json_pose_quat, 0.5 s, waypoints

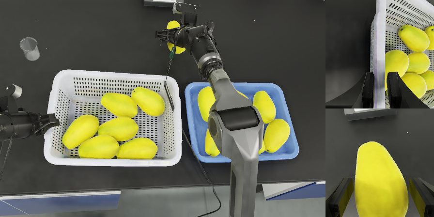R 603 -208 88, 63 1 -78, -3 -100 -3, 65. L 302 150 105, 39 -54 -75, -3 -82 57, 15. Camera -3 -1 859, 42 -17 -89, -6 -99 16
{"right": {"position": [0.603, -0.208, 0.088], "rotation": [0.012, -0.942, 0.018, -0.334], "gripper": 0.065}, "left": {"position": [0.302, 0.150, 0.105], "rotation": [0.296, 0.934, 0.046, 0.193], "gripper": 0.015}}

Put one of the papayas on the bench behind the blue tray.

{"right": {"position": [0.637, -0.227, 0.061], "rotation": [0.003, -0.932, 0.034, -0.361], "gripper": 0.048}, "left": {"position": [0.301, 0.150, 0.101], "rotation": [0.292, 0.937, 0.044, 0.187], "gripper": 0.000}}
